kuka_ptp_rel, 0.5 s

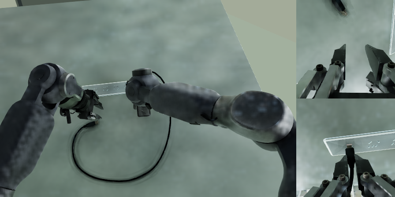R joints 28 89 -92 48 -37 12 -39, 787 19 33, 67 0 -74, 0 100 0, 13. L joints 0 -57 18 -77 -155 -10 -85, 632 160 92, 27 -29 -92, 91 -25 34, 30. Camera 94 71 898, 58 -8 -81, -13 -99 0

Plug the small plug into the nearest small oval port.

R: PTP_REL {A1 -1.95, A2 -0.86, A3 3.94, A4 -0.25, A5 -3.96, A6 0.90, A7 -1.16}
R: GRIP(0.0)
L: GRIP(30.3)
